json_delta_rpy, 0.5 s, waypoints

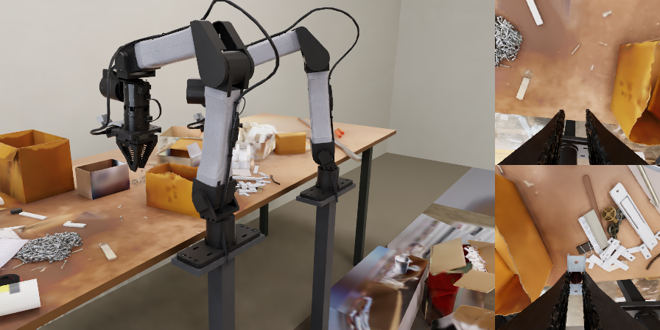R 247 -50 120, 1 1 -100, -10 -99 -1, 16. L 249 248 156, 7 2 -100, 16 -99 -1, 26. Camera -580 854 454, 60 -74 -29, -78 -63 0

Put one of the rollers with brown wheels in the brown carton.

{"right": {"position": {"x": -24.2, "y": 107.8, "z": 8.9}, "rotation": {"roll": -0.4, "pitch": 1.0, "yaw": 11.1}, "grip": 0.00}}
